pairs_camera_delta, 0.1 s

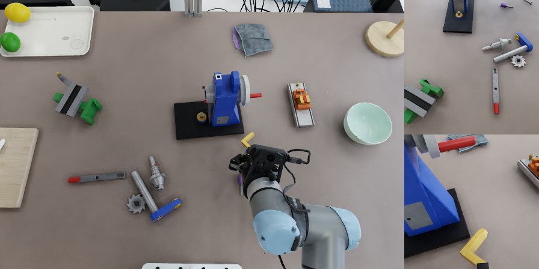R 138 57 747, 4 -40 92, 98 18 4, 15. L -478 -13 512, 47 24 85, 15 93 -35, 87. Camera 774, 1 -34 -94

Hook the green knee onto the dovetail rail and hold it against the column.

R: position x=-36 y=-19 z=-3 rotation rx=-4.6 ry=-16.0 rz=+15.8 grip=-15 | L: position x=+0 y=+0 z=+0 rotation rx=-0.1 ry=+0.0 rz=+0.0 grip=+1
